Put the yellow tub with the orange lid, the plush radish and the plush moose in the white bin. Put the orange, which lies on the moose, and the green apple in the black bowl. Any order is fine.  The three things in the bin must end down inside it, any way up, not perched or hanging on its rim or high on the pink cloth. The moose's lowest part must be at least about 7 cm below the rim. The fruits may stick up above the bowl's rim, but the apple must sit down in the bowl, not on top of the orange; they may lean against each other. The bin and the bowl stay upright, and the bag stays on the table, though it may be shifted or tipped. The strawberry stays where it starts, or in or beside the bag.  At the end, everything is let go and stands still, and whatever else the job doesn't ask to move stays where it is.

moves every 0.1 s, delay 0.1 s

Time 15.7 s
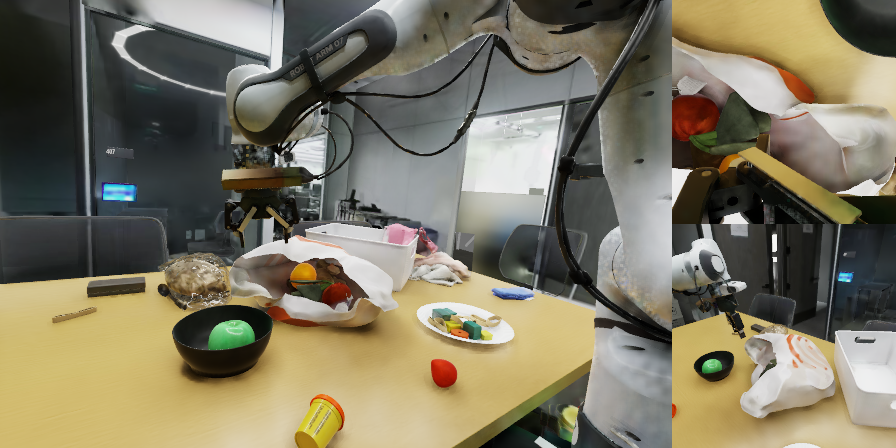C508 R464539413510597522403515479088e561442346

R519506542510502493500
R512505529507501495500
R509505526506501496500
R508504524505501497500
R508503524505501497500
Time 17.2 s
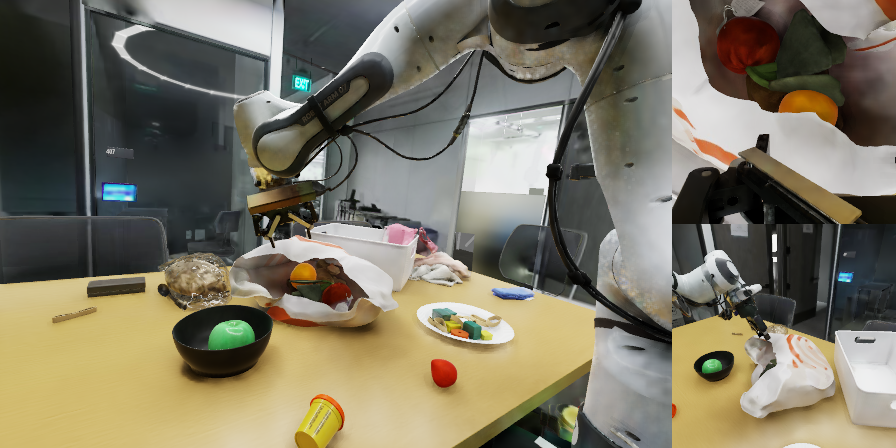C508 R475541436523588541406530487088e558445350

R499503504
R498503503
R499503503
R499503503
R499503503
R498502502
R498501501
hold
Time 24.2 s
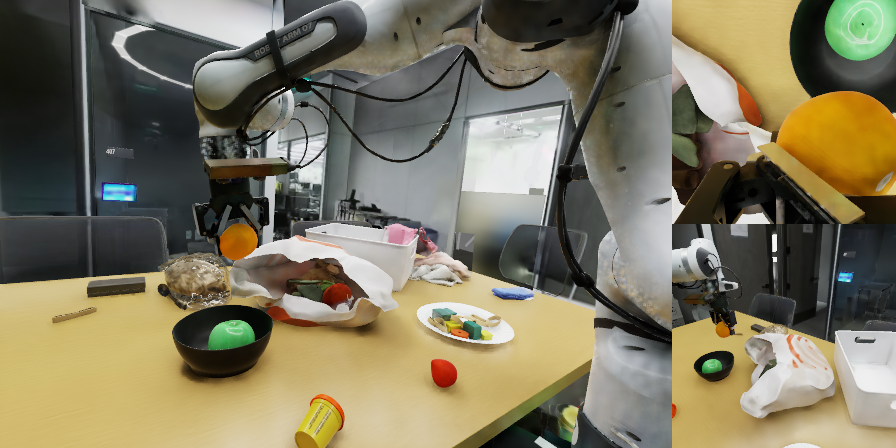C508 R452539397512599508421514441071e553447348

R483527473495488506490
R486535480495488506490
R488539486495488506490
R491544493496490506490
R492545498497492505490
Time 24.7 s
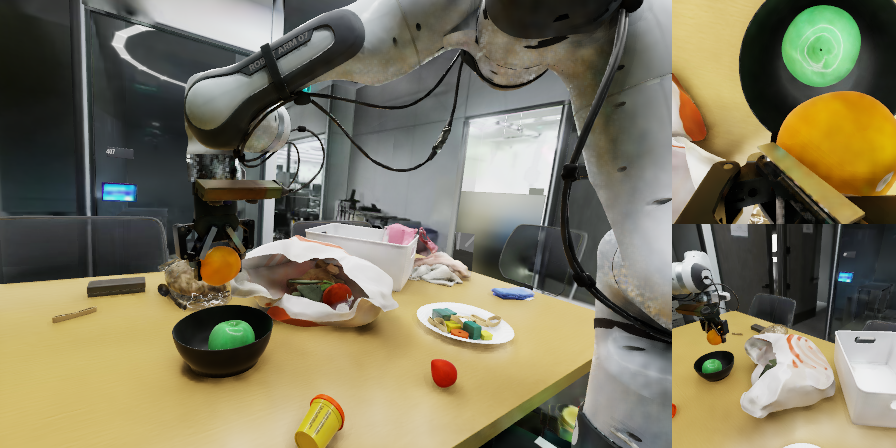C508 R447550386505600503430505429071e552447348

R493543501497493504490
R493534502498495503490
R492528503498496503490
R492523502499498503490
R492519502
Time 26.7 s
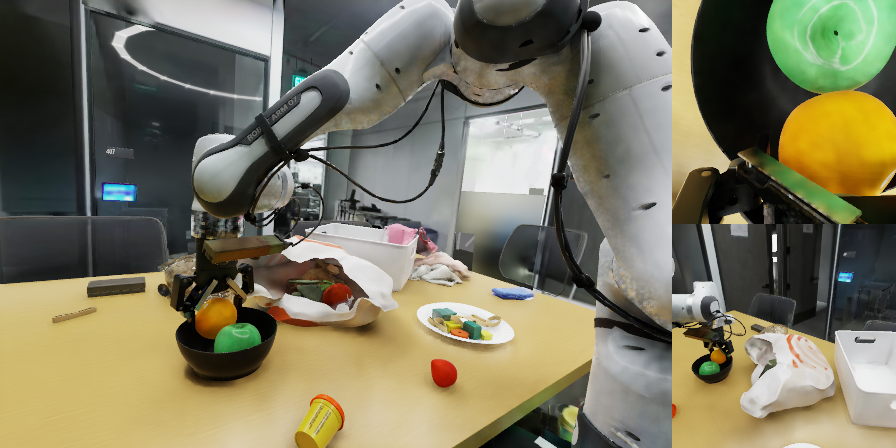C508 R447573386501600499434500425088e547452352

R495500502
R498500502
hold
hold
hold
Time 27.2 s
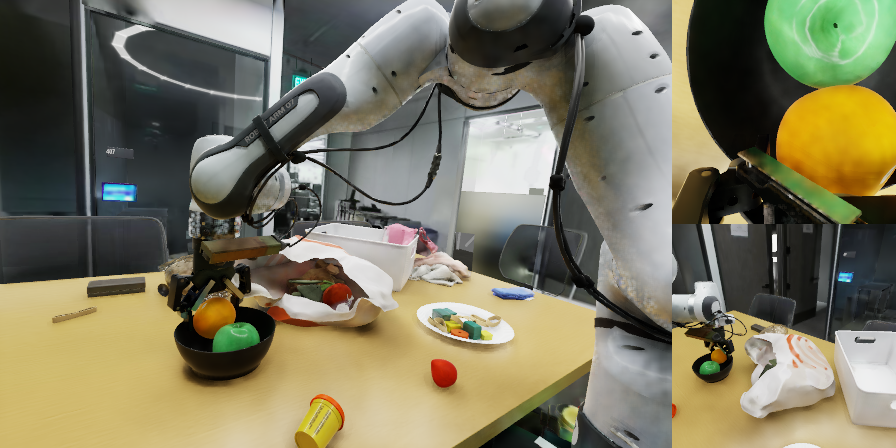C508 R445573386500600499435499424088e546453353

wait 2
R504498497
R507497495
R510496492
R511495492
R512495492501500500460
R512495494501501500460
R511495495501501500460
R510495496501501500460
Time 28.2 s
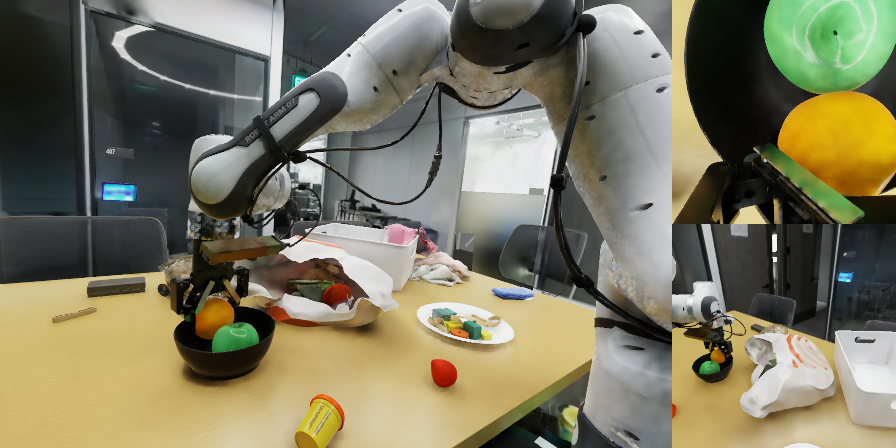C508 R445573385500600499436500423072e546453352

R510496496501501500460
R510496496501501500460
R508496496500501500460
R506497497
R503498499
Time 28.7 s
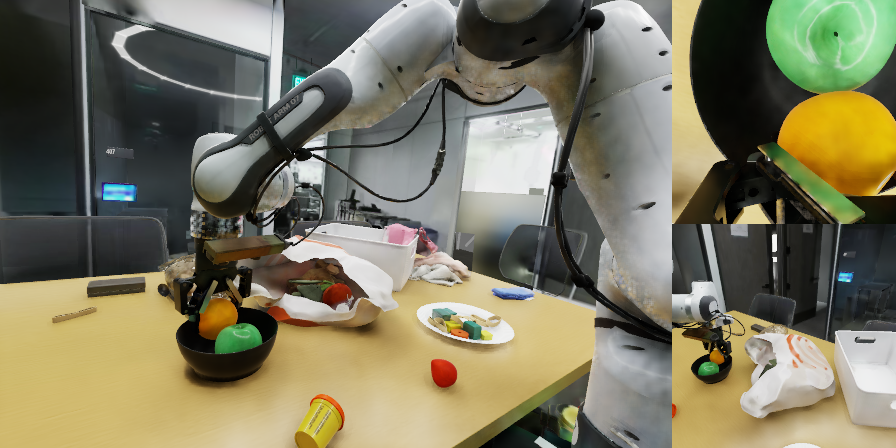C508 R447572384501600500436500423070e548452352

hold
hold
R498504500
R498506500
R498508500
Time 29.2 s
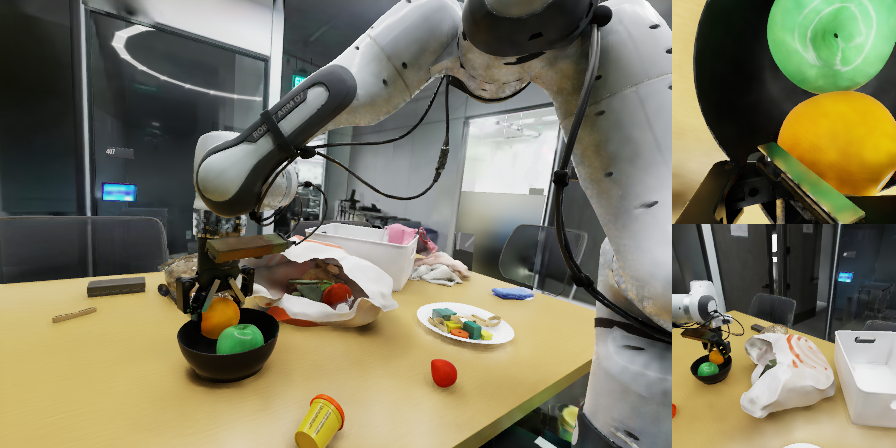C508 R448572384500600500435500424070e549451351

R497510501
R497512501
R496513501
R496511502
R496509502
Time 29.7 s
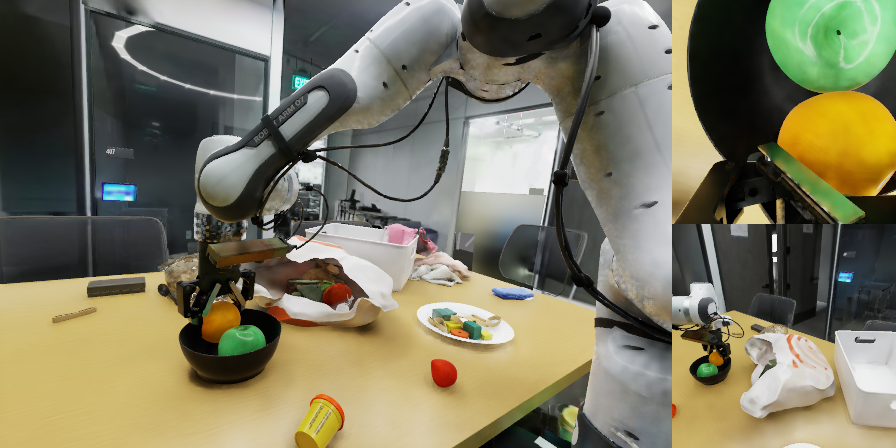C508 R449574383500600500435500424070e548451351

R495507503500500500518
R495506503500500500518
R495506503500500500518
R495506503500500500511
R495505503
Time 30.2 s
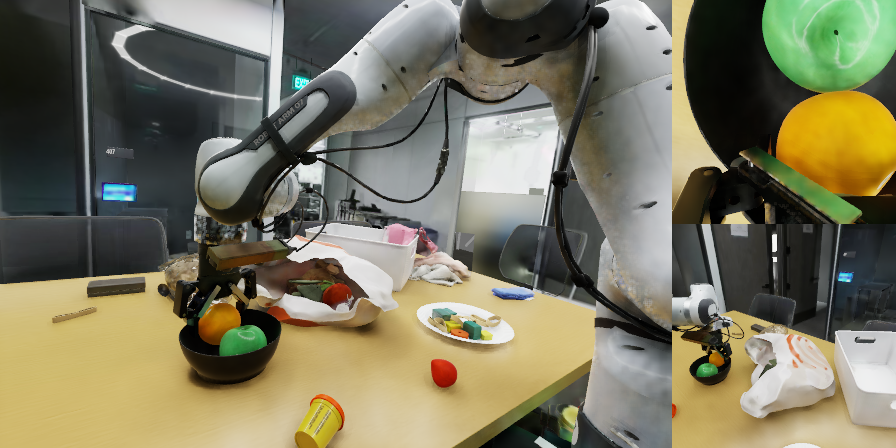C508 R449575383500600500435500424087e548451351

R496504503
R495501502
R496499502
R496499501
R498499500
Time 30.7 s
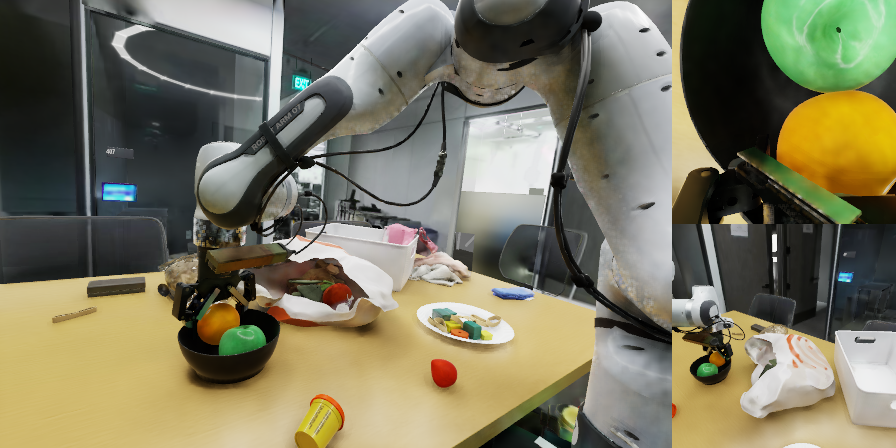C508 R448576384500600500435500424088e547452352

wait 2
R502500499
R502500499
R502500499
R502499499
R502499500
R502499500
hold
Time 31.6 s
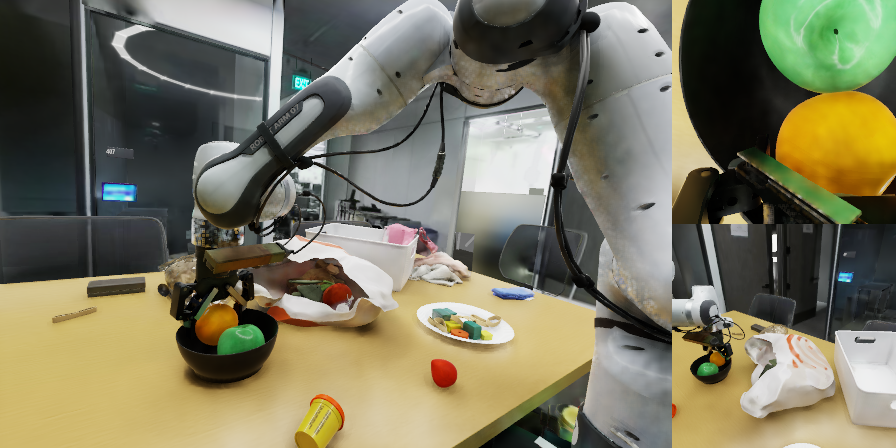C508 R447576384500600500435500424088e547452352

hold
hold
hold
R500481500
R501463500
R501443499
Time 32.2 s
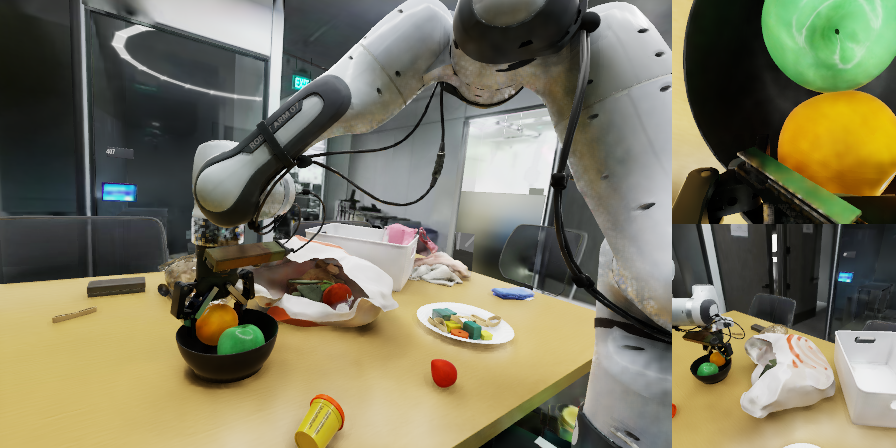C508 R447574384501600500435500424088e548452352

R502429497
R509426489
R516428481
R526450471497497501500
R533471464497495501500
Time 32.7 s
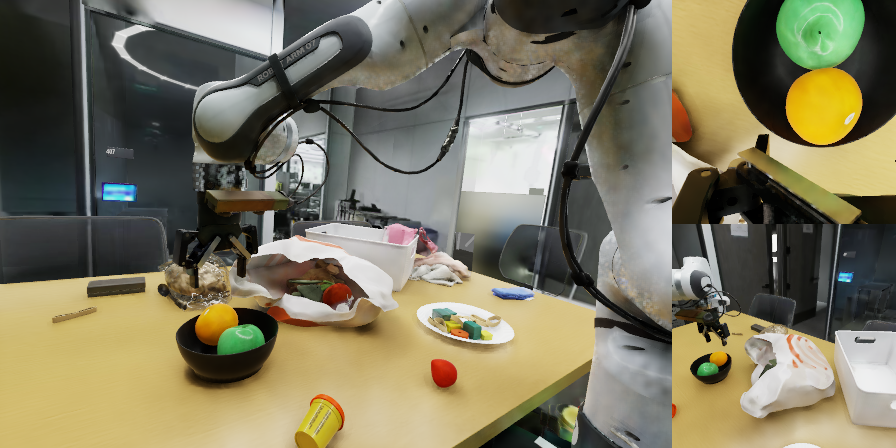C508 R449550384501600502434502425088e555445346

R538489461497495501500
R543503460498494501500
R544510460498494501500
R543512462498494502500
R542513463498494504500
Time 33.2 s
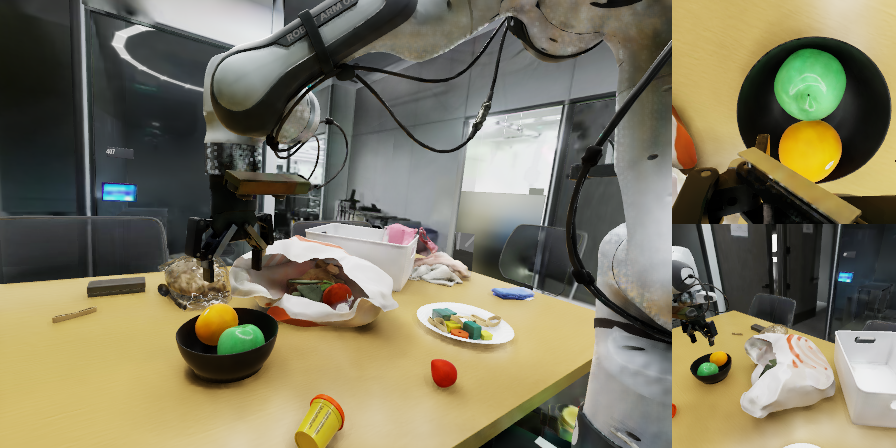C508 R460546372504600501439503421088e566439339

R541513463499494504500
R540513464499494504500
R541513464499494504500
R541512464499494505500
R540512466499494505500
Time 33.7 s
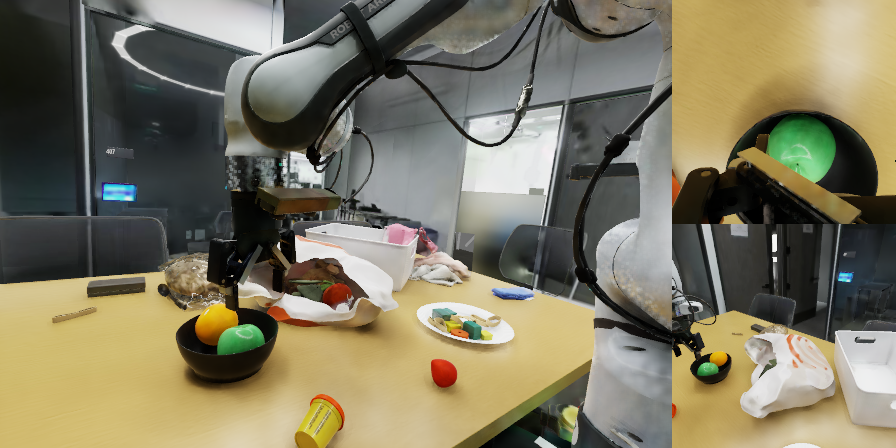C508 R473550360504600500445503417088e576435332

R540512466500494505500
R541512466500494505500
R539512467500495505500
R529509476500496505500
R526508480500497505500
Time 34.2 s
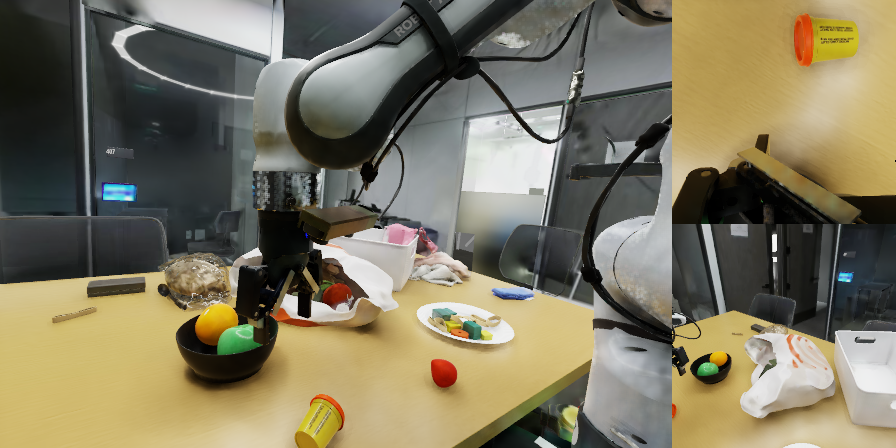C508 R486555348504600500450502413088e587434325

R523507483500497504500
R521507483499497504500
R519507484499497504500
R516506486500497505500
R514506489500498505500
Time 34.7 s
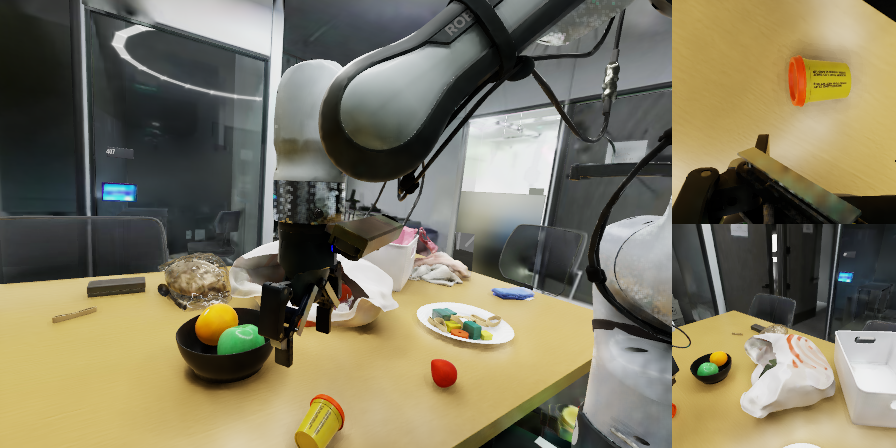C508 R494557342504600500453502412088e594434322

R512505490500498504500
R509504492500499504500
R508504493499499504500
R508504492499499504500
R508505492499499504500
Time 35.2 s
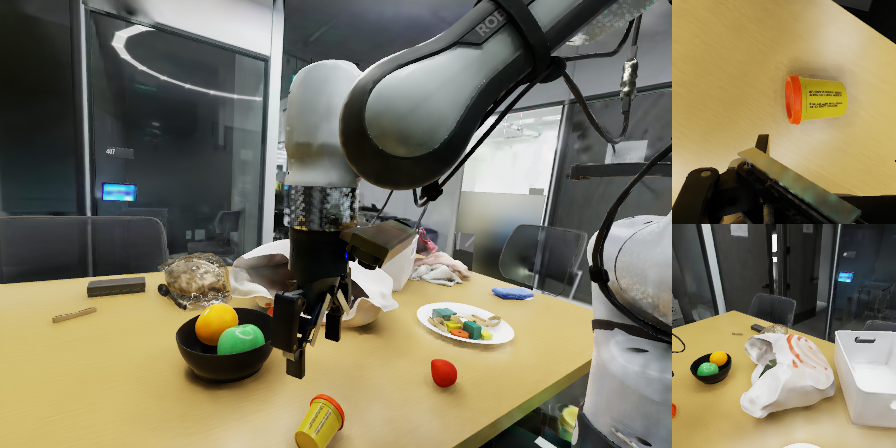C508 R497558339504600500455502411088e597434320

R506504494500499504500
R504503496500499504500
R502503497500499504500
R501502498500499504500
R501503498499500504500
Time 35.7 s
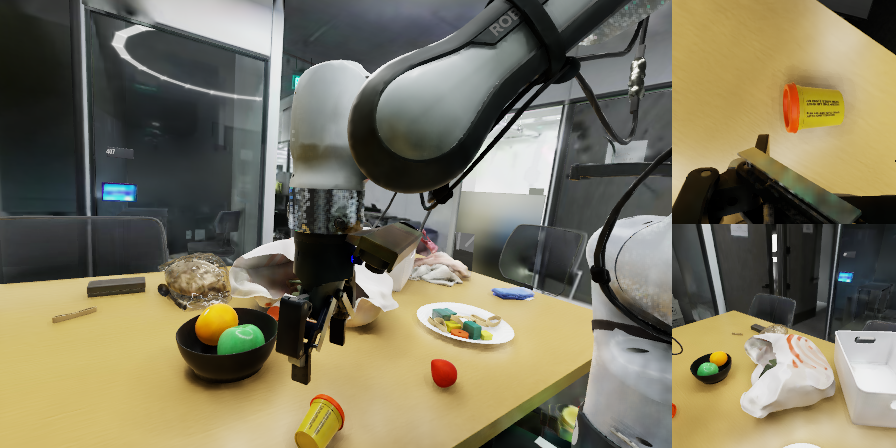C508 R499558338504600501456502410088e599434320

R501503499499500504500
R502502500500500503500
R502501501
R501500502
R500499502
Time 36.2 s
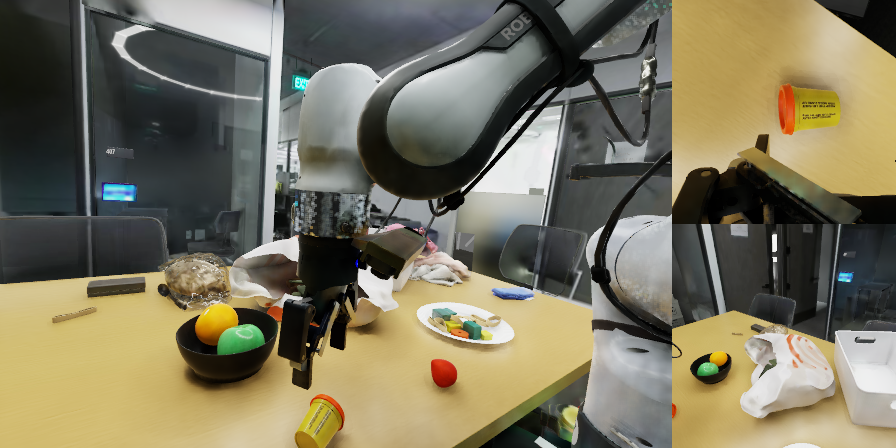C508 R499559337501600500456500410088e600434319

R500500503
R499500502
hold
hold
hold
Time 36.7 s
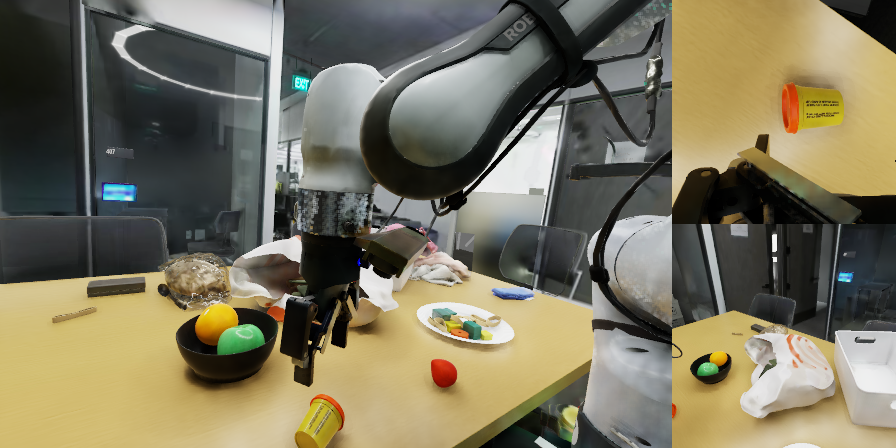C508 R499559337500600501456501410088e601434318

hold
R501515501499502500500
R503530503499504500500
R504534504500504500500
R504537503500503499500
R502536501
R500535500
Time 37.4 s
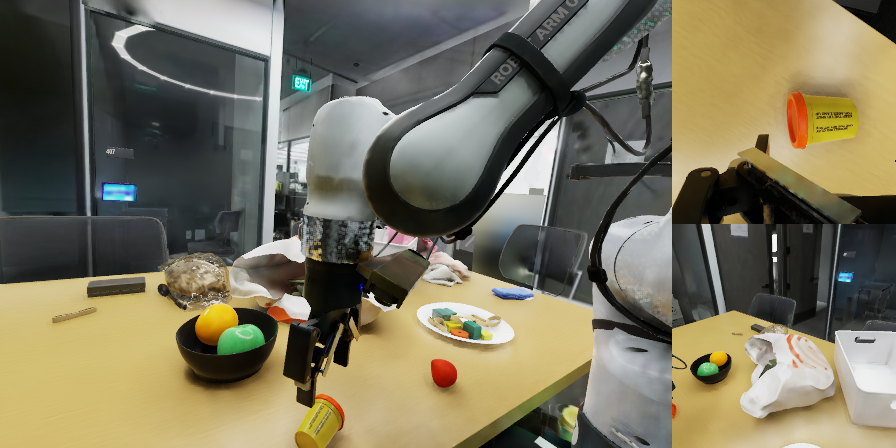C508 R500567339499600500454500411088e596434320

R499535500
R499534500
R499534500
R499526500
R499518500
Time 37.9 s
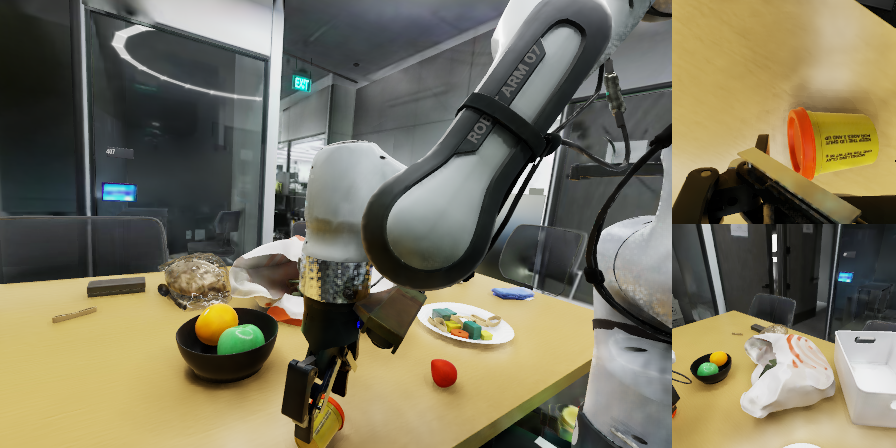C508 R501579338499600499454499411088e586434324

R499510500501502499460
R498505501501502499460
R498502501502501499460
R498502501502501499460
R498502501502501499460
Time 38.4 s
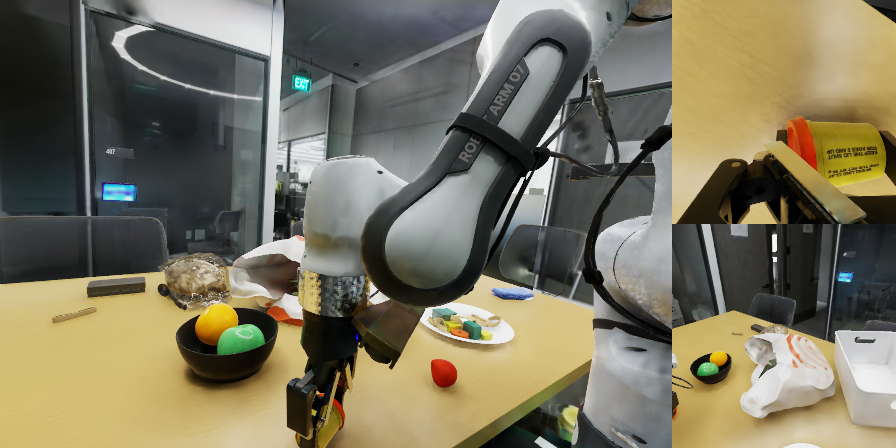C508 R501582338500600499453499412063e582434326

R498502501501501500460
R499502500500501500460
R499502500500500500460
R499502500
R499502500
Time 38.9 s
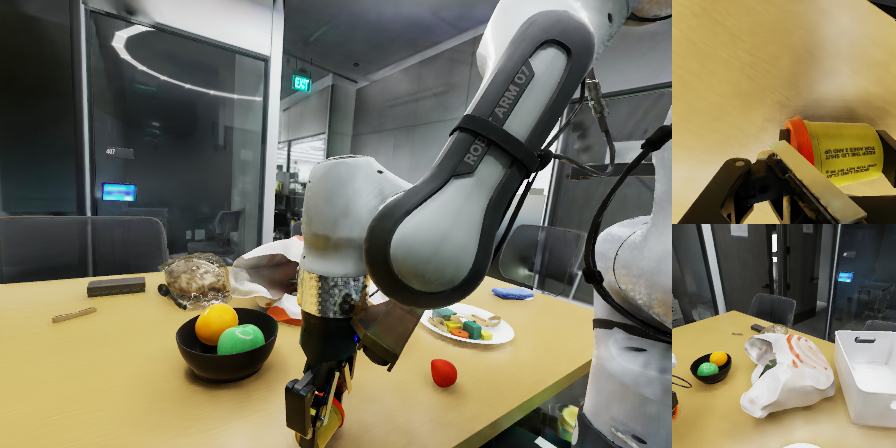C508 R500581339500600501452500412061e583434325

R500502500
R500502500
R500484500
R500465500
R502444504
R505427508
R510421517
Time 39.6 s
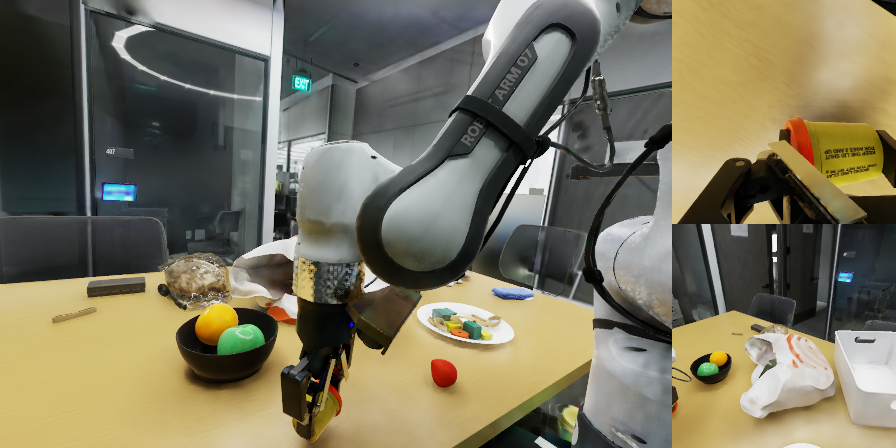C508 R499575340501600501451502413061e587434324

R515422523
R520429531497498501490
R522437537497498501490
R522444539497497501490
R521449540497497500490
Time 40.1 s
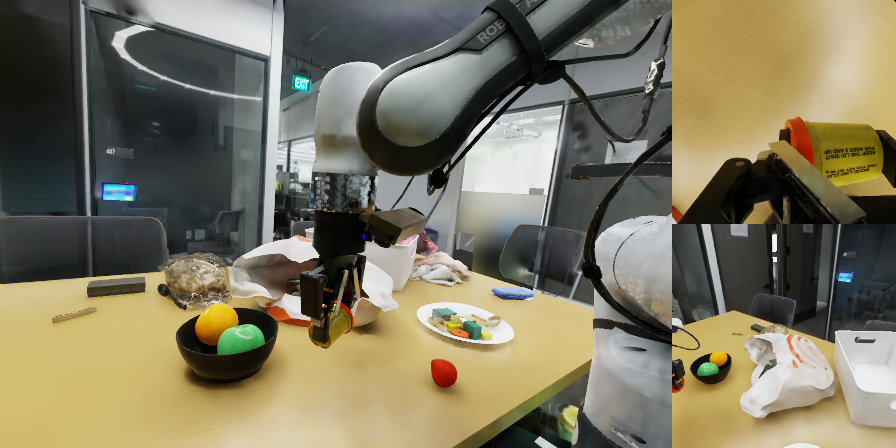C508 R502552353500600502450502414061e604435317

R516463525498497500490
R511476511498496500490
R507486498498496500490
R507491493498496499490
R506491493498496499490
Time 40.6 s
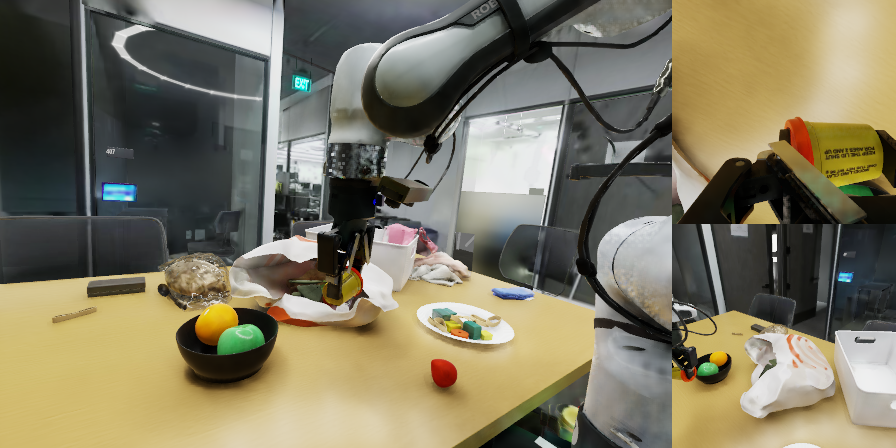C508 R506543363500600502449501414061e609436316

R506491493498496500490
R504491494498497500490
R503493495
R501496495
R499499496
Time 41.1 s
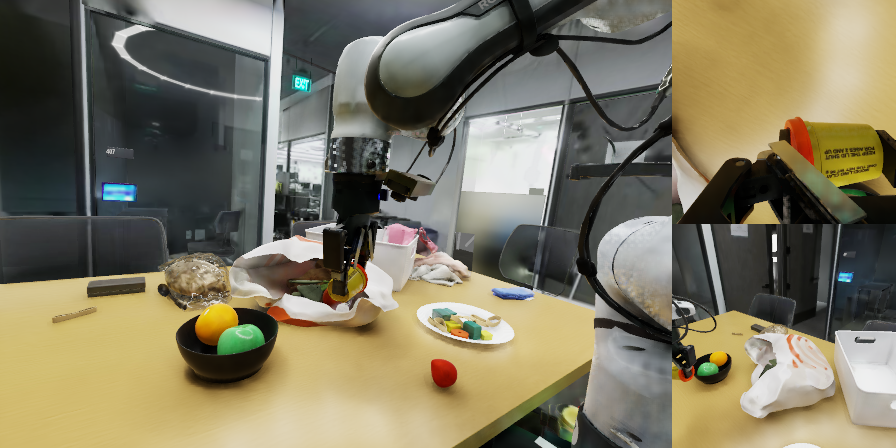C508 R507541363501600501452502412061e610437315

R498501496
R498502497
R499502498
R499502499
R500502500
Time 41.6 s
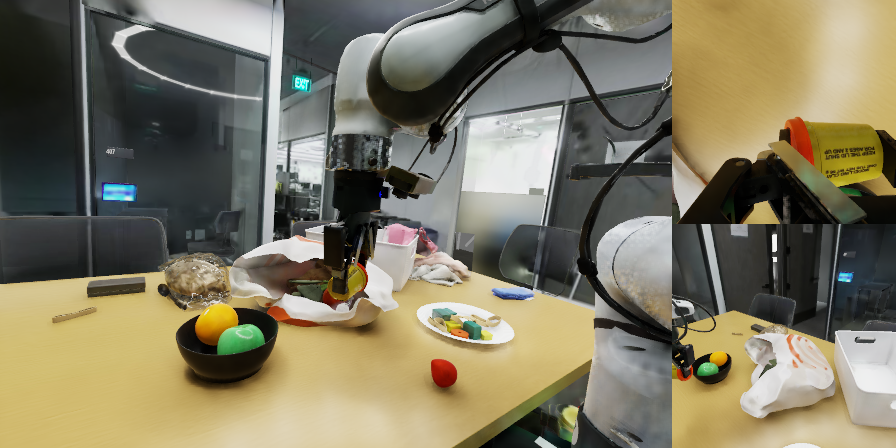C508 R507540362500600500452500412061e611437315

R500502500
R500502500
R500502500
hold
hold
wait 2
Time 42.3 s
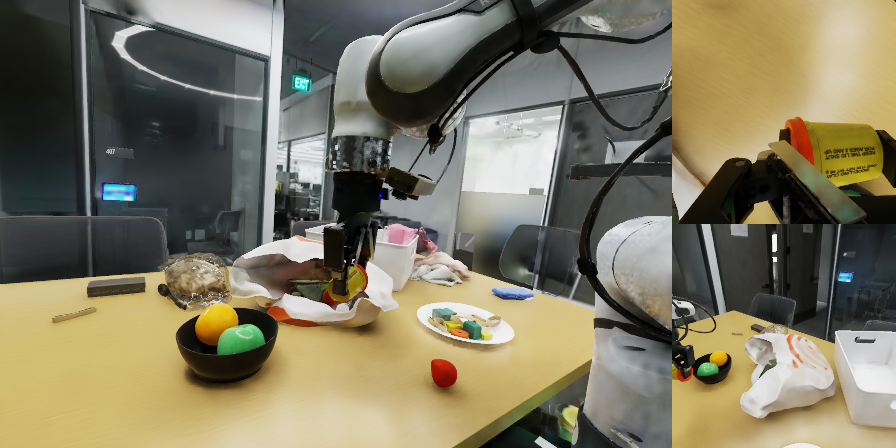C508 R507541361501600500452500412061e611437315

hold
R504496514
R509492528501499501490
R511490534
R514487542
R516485547503499499490
R517484549503498498490
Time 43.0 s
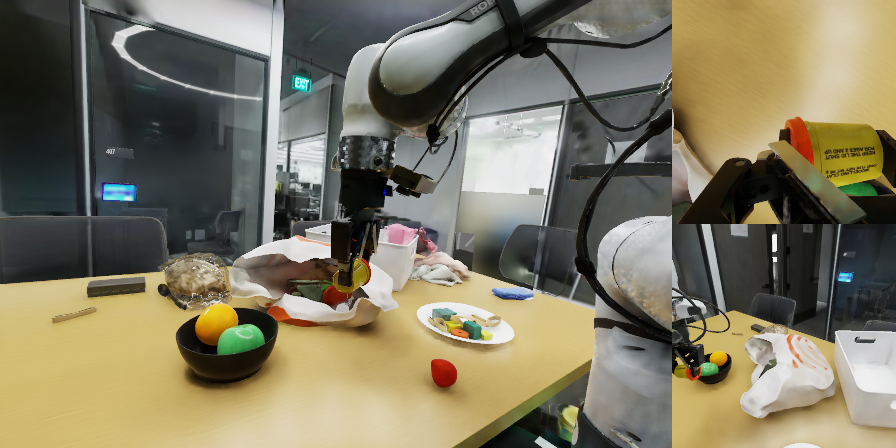C508 R510539369498600498453497412061e611436316

R518484551502498498490
R518485552502498498490
R518486553502498497490
R518487553502498497490
R518488553502499497490
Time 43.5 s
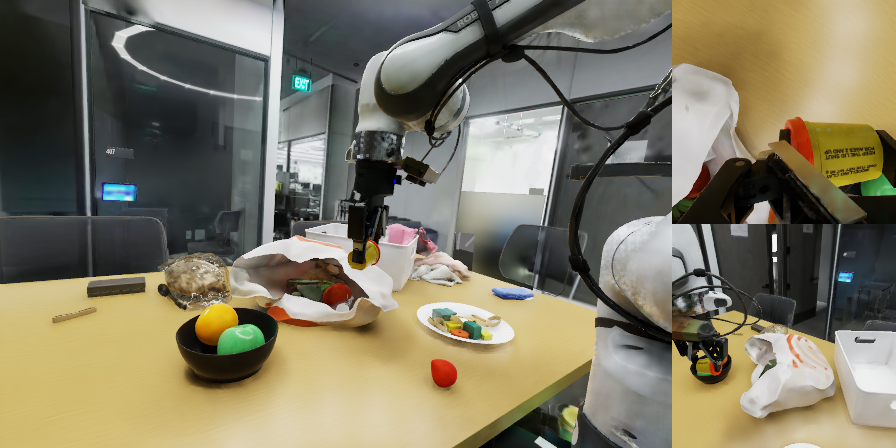C508 R516534386497600498454497411061e610436318

R518489552502499497490
R518489553502498496490
R518490553502498496490
R518490553502498496490
R518491553502498496490
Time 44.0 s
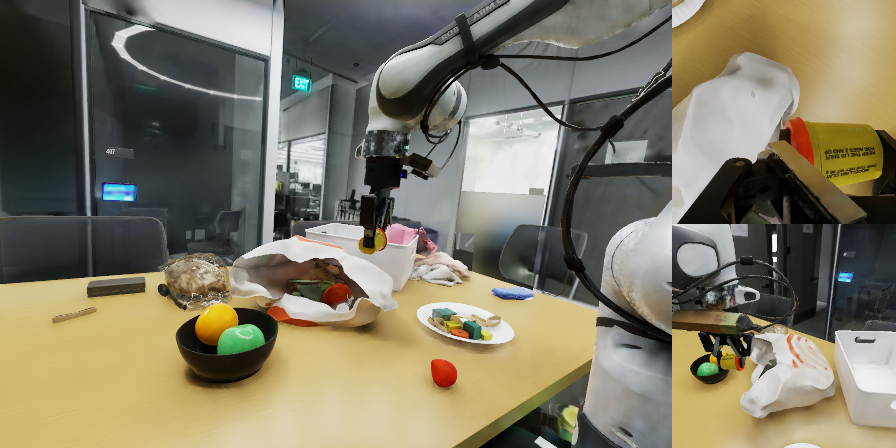C508 R522531403497600498455497411061e606435322

R519491554502498496490
R519491553502499496490
R519492554502499496490
R519492554501498496490
R519493554501498496490
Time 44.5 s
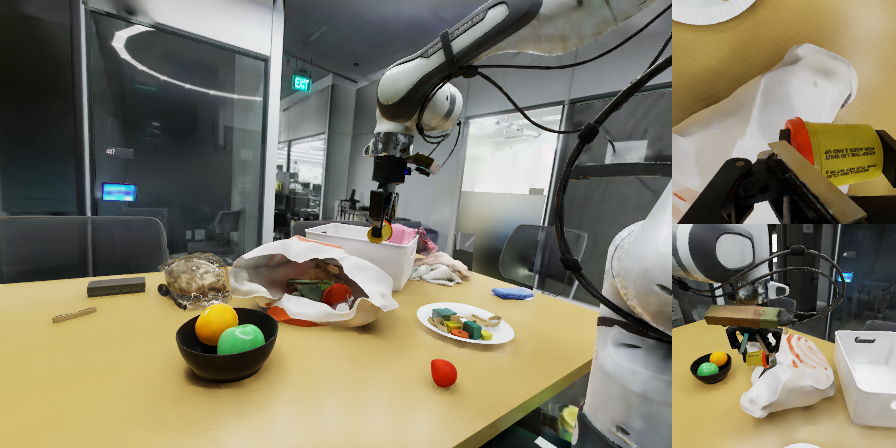C508 R528528420497600499456498410061e601434328

R519493554501498496490
R518494554501498497490
R517494553501498497490
R516495552500499497490
R515495552
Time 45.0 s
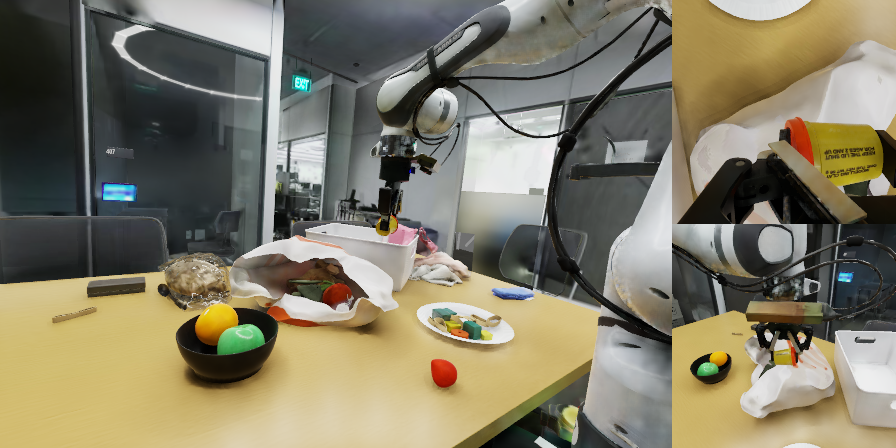C508 R535526438498600500458500409061e595434336

R514496551500499498490
R514497552
R514498552499498499490
R514498552
R515498553
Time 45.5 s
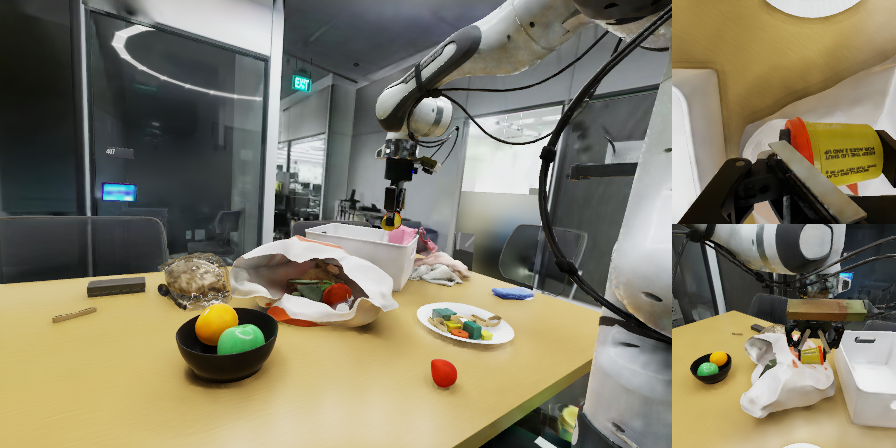C508 R541526455499600501459500409061e587436345

R515498554
R514499553500499498490
R514499554
R514499554499498498490
R514499554
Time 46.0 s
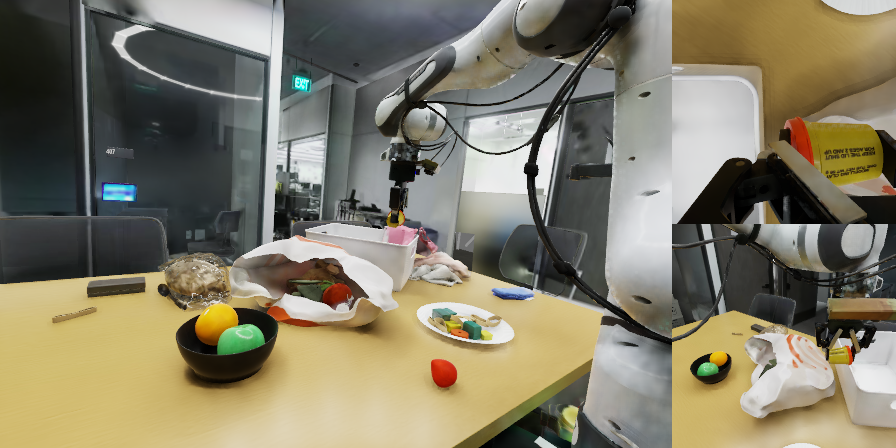C508 R547525472499600501461500408061e579440357

R514501555
R514504555
R514506554500498499490
R513513553
R512520551
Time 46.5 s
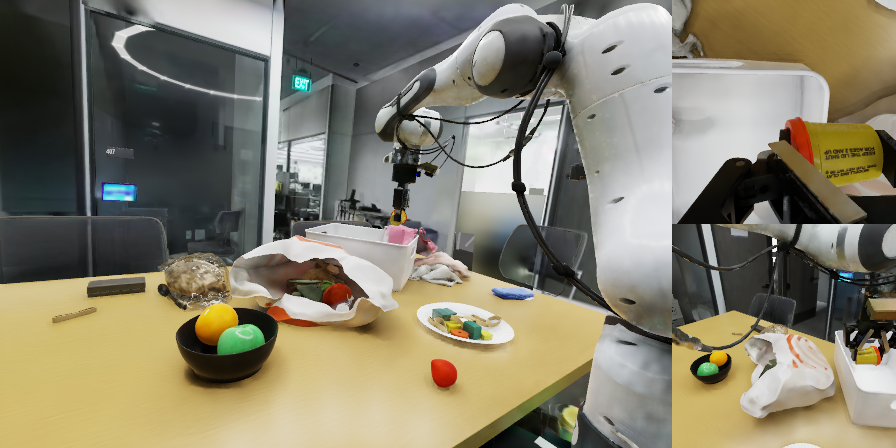C508 R553526489499600500462500407061e574449370

R510524548
R507533541499499499490
R504539535
R502542530499498500490
R500544525
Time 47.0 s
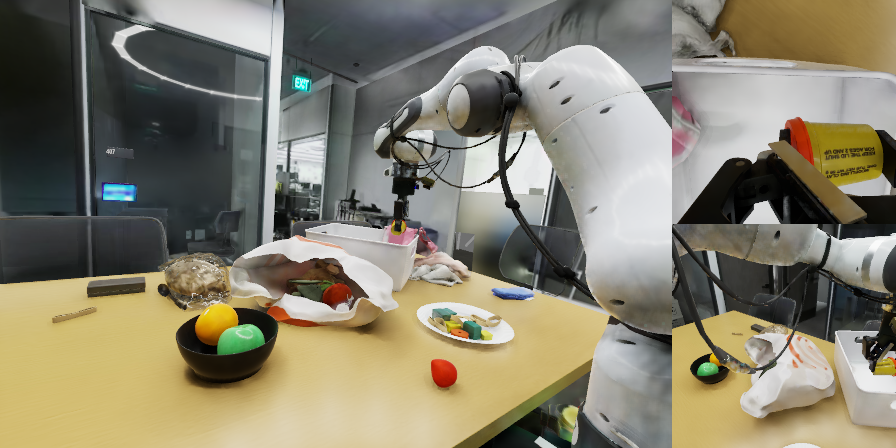C508 R556537501501600499463500407061e571460383

R499545523
R498545521
R498546520
R498546519
R498545519
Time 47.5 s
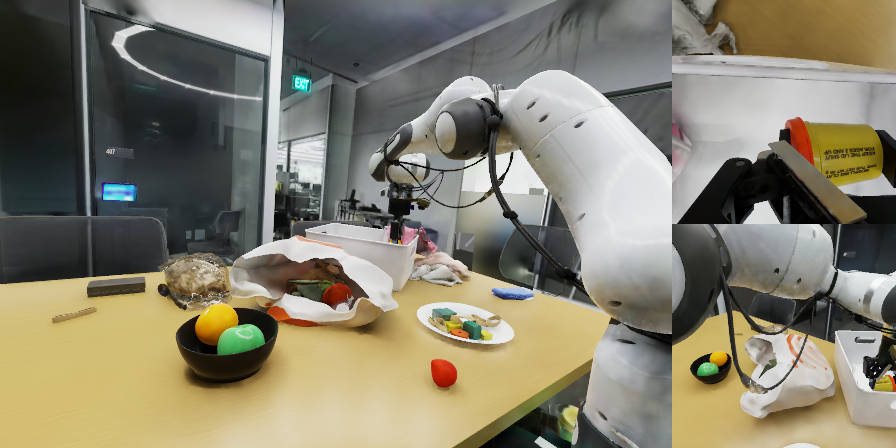C508 R556555506502600498465499406061e569468389

R499532516502500502490
R499528516502500502490
R499524515503500502490
R498523515503500502490
R498522513502500502490
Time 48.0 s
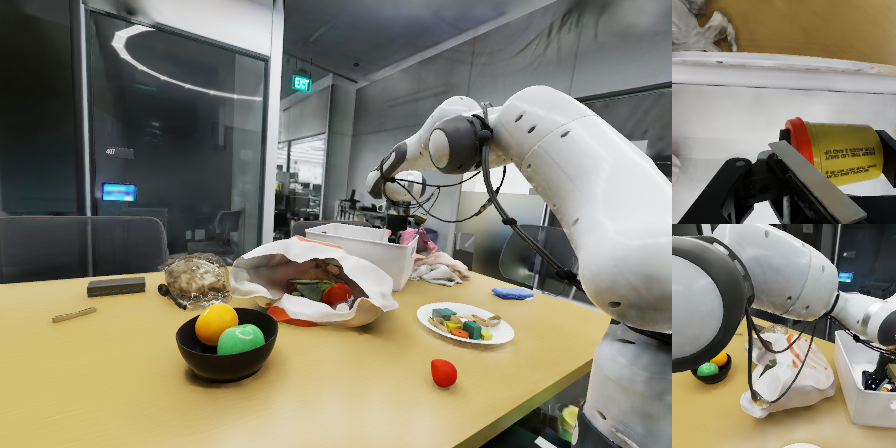C508 R556568508502600498465499406061e568474393

R498519512
R499516512502500502490
R499513513502501503490
R499511512502501503490
R499510512502501503490
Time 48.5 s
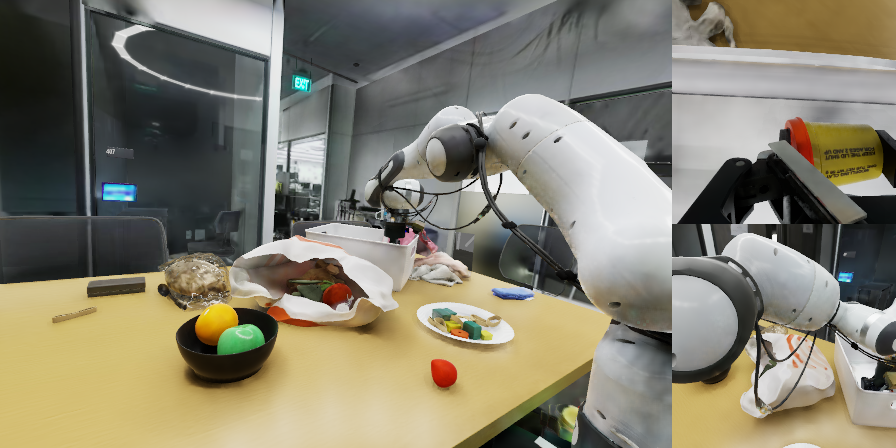C508 R555574509502600498465499406061e567477395

R499510511502500502490
R499511511502500502490
R499509510502500502528
R499506510502500502528
R499504510502501502528
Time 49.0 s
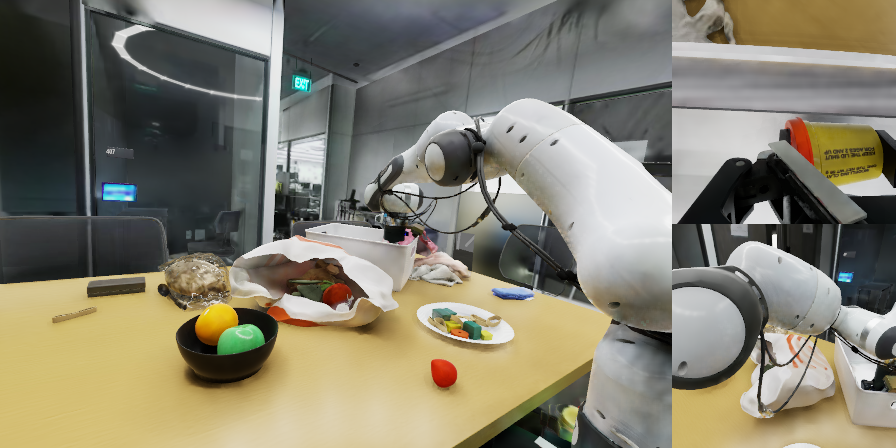C508 R555577510502600498465499406064e568479396

R500502509502501502520
R500503508502501502510
R500503508502501502500
R500504506
R500503505
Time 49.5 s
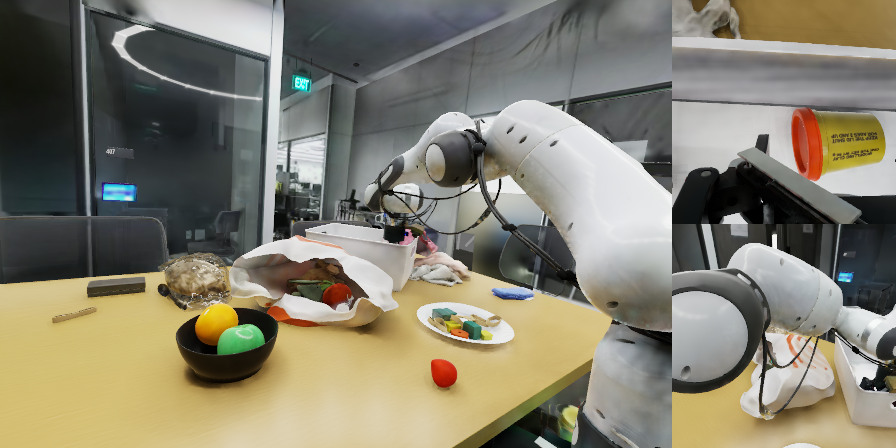C508 R555577512501600499465499406088e568480397

R500502502
hold
hold
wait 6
R500481499
R500462499
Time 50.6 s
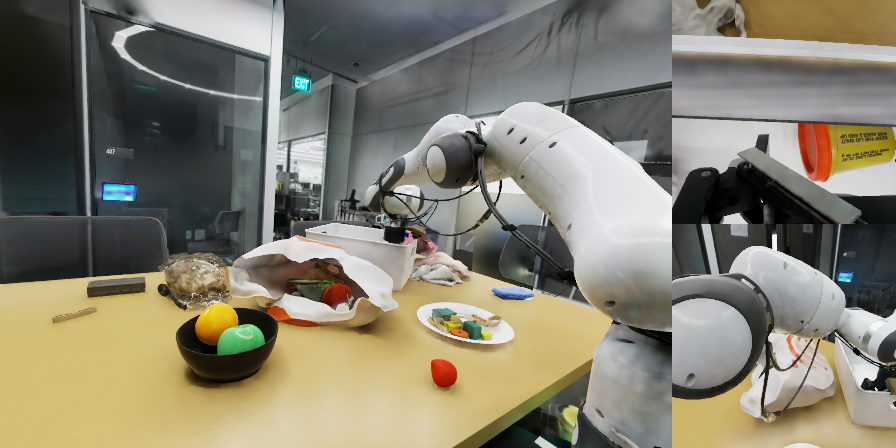C508 R555578513500600500465500406088e569480397

R501442497
R504428492
R507422484
R509423479
R510427473497500498500
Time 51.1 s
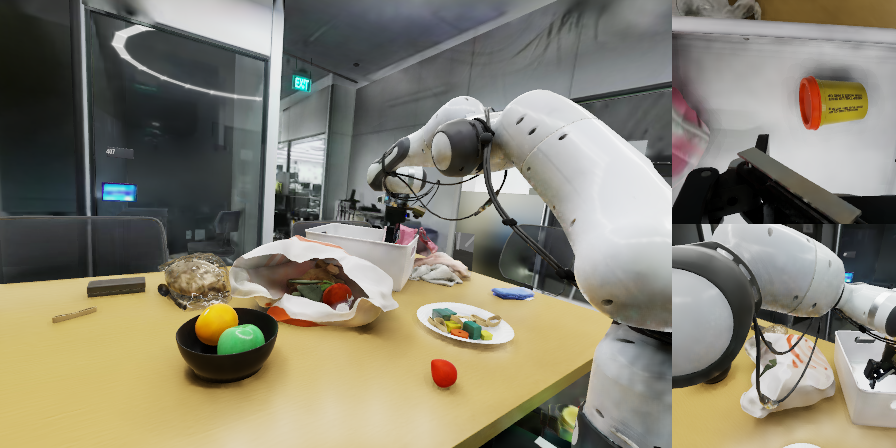C508 R554557514499600502465502406088e570474394

R510430469497500498500
R506434462497501498500
R501437456497501498500
R494451449497503498500
R489464445497504498500
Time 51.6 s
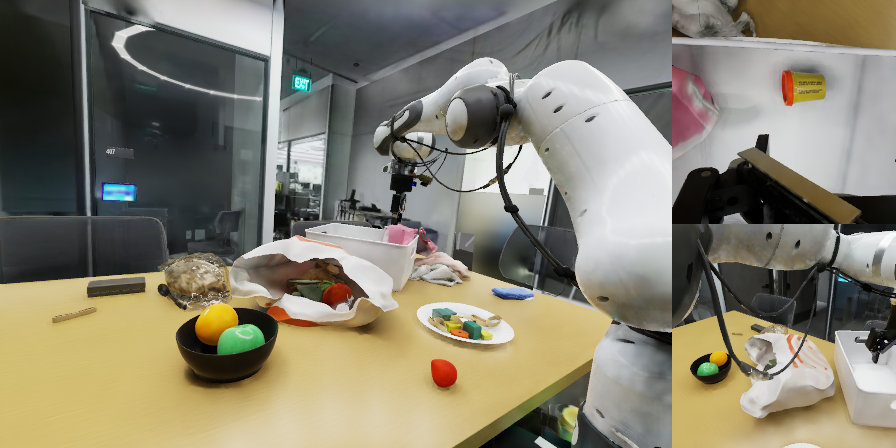C508 R554531507498600503465502406088e573462386

R487476445497505498500
R485490444497506498500
R483498444498507498500
R482504446499507498500
R481507447500507498500
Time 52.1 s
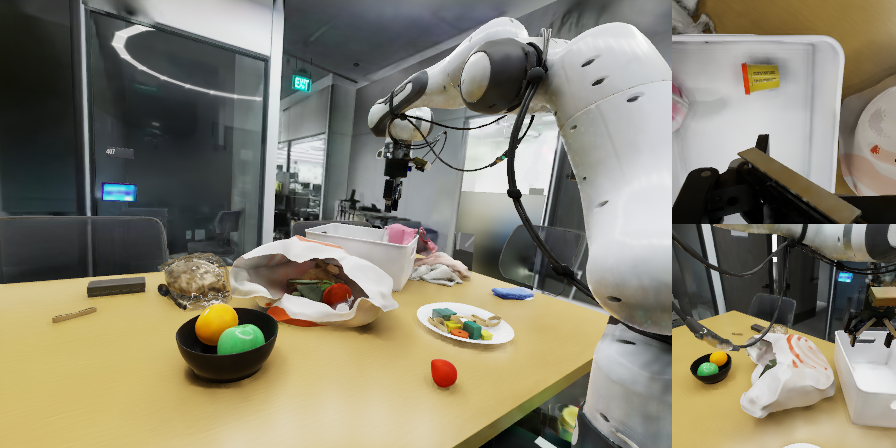C508 R545522492499600502459501409088e573451374

R480509448500508499500
R481510449501507499500
R481511450501507499500
R480512449501507499500
R480512450501507499500
